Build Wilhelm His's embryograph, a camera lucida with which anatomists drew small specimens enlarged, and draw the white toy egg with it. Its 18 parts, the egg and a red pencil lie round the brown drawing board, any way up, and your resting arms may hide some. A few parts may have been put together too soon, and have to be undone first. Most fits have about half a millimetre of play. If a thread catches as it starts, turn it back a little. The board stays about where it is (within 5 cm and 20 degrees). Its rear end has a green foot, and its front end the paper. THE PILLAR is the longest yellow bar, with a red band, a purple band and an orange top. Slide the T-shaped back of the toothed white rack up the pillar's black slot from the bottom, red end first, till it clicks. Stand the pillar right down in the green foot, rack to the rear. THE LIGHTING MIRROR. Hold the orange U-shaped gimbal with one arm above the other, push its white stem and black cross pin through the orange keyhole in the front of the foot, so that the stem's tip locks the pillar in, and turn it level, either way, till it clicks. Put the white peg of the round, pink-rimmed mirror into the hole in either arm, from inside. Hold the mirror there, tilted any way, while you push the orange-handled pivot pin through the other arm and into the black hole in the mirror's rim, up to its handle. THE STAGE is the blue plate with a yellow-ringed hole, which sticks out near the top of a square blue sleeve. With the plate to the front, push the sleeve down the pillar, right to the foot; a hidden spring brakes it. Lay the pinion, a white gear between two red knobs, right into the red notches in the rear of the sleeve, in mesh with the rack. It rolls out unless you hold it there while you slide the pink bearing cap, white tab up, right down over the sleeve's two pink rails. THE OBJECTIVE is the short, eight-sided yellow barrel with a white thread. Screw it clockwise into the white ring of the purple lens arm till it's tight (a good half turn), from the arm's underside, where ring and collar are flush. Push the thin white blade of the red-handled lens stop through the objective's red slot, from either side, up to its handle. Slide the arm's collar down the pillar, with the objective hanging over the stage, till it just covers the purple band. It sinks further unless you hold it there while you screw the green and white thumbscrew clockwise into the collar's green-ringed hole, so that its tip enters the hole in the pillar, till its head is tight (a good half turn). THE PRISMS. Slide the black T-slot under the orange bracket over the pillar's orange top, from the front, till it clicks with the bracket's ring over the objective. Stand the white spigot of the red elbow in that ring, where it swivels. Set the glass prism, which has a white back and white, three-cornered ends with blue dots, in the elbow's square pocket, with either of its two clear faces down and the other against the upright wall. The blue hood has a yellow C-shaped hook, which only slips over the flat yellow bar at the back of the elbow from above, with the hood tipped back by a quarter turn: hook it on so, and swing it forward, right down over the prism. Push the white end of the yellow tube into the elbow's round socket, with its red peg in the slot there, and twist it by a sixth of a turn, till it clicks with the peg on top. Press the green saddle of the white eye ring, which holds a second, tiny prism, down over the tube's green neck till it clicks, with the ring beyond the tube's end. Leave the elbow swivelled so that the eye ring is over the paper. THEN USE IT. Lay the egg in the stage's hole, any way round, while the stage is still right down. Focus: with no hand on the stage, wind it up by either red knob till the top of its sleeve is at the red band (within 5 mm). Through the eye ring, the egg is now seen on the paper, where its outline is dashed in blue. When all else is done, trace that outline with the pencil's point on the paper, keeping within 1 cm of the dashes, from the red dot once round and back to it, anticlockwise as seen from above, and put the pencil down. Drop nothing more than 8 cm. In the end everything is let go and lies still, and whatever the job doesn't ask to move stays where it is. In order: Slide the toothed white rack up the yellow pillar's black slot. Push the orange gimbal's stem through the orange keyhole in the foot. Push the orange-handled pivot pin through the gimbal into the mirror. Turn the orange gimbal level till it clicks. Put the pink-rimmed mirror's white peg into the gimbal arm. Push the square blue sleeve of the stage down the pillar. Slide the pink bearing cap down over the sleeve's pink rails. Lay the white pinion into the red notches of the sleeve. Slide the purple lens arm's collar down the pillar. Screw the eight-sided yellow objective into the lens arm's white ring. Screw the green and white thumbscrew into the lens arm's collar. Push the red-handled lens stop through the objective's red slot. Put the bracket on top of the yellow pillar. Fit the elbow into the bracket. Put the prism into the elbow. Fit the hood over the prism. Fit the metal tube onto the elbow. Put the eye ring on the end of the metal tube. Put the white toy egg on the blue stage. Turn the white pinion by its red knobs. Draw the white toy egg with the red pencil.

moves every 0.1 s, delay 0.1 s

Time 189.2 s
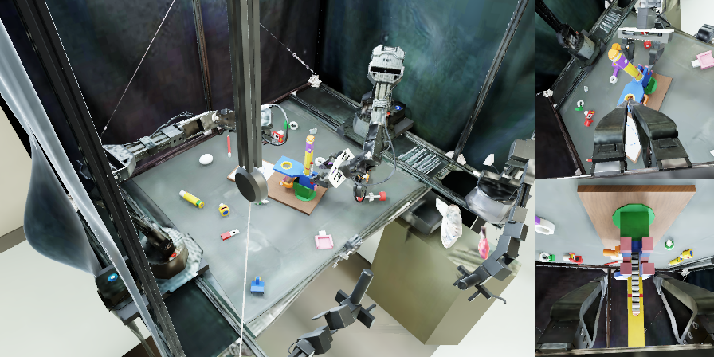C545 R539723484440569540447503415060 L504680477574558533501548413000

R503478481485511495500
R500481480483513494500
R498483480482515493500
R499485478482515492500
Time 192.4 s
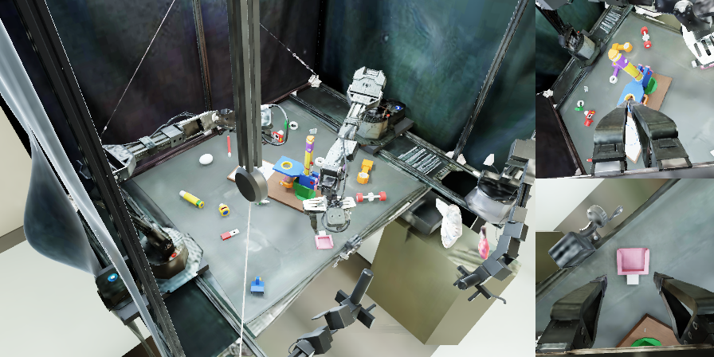C545 R544741437503597477400501493060 L504680477574558533501548413000

R495490497
R495490497
R495490497
R496490497
R498491497
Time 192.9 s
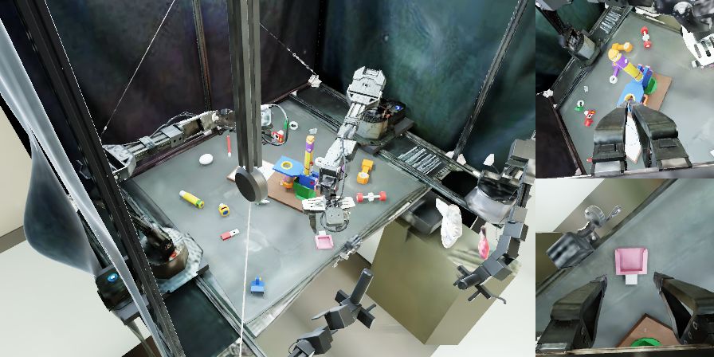C545 R544741437502597476400501494060 L504680477574558533501548413000

R499492497
R499492497
R499493498
R500496499
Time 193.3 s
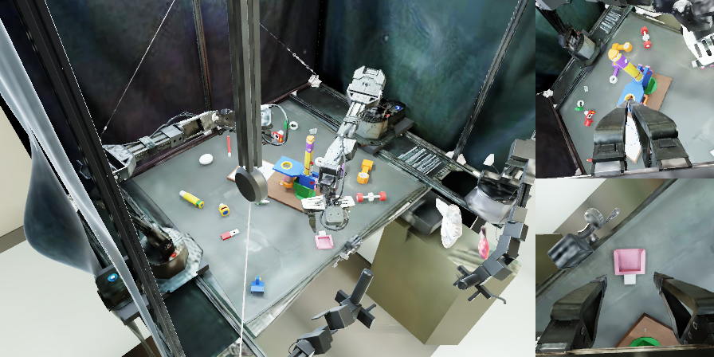C545 R543740436502597475400500494060 L504680477574558533501548413000

hold
hold
hold
R500508497
R500516494
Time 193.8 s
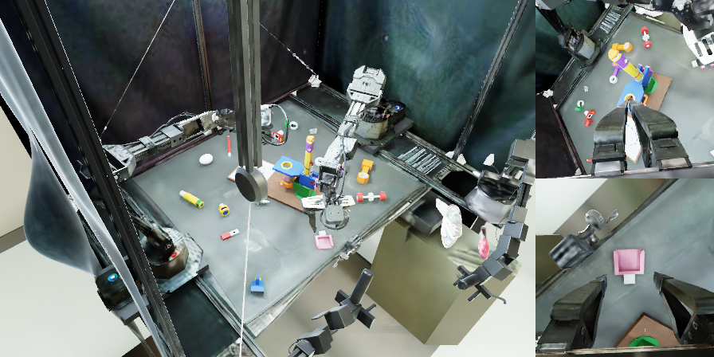C545 R543739436501597474400500494060 L504680477574558533501548413000

R501516494
R503522497
R503523497
R504521498
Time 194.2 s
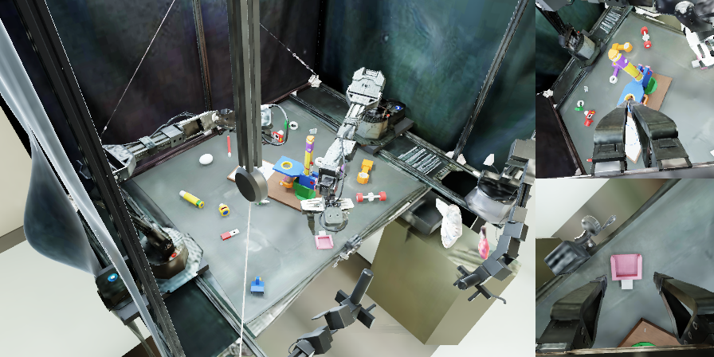C545 R542741434501596473400499495060 L504680477574558533501548413000

R504520498
R505521498
R504520498
R505520499
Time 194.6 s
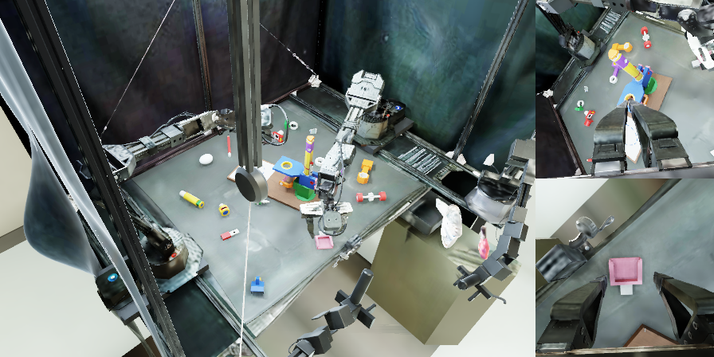C545 R542744433500596473400499495060 L504680477574558533501548413000

R505520499
R506521499
R506520499502499498500
R506517500503499499500
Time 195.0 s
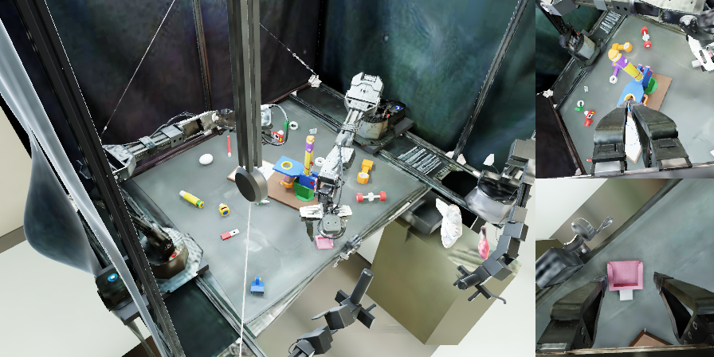C545 R542747433500596473400499495060 L504680477574558533501548413000

R506513500
R506512501
R506513501
R505513501
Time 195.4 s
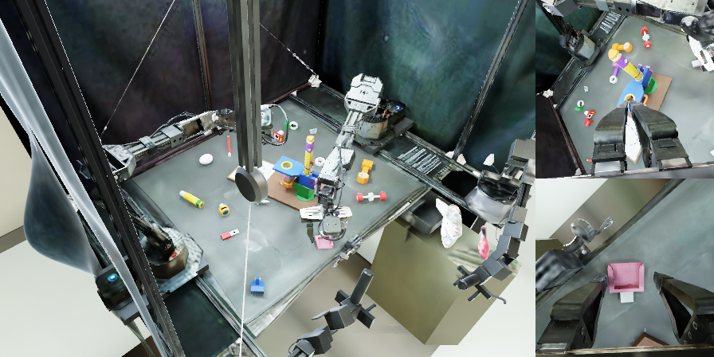C545 R542748432501596473400499495060 L504680477574558533501548413000

R504510501
R503505500
R501502501
hold
